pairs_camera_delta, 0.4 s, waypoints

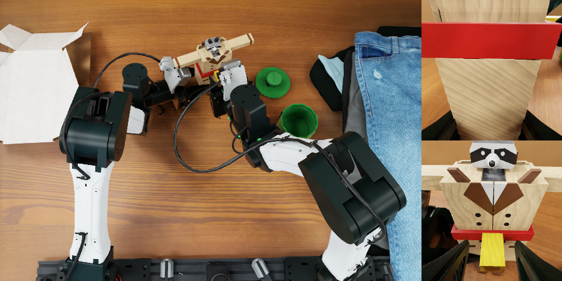R 23 -152 855, -35 -73 59, 93 -34 13, 45. L -23 -159 929, 91 -33 25, 39 88 -28, 46. Camera 866, 2 -32 -95

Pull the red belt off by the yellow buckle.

R: position x=+0 y=+1 z=+2 rotation rx=-0.3 ry=+0.2 rz=-0.1 grip=-1 | L: position x=+0 y=+0 z=+0 rotation rx=+0.1 ry=+0.1 rz=+0.1 grip=-10
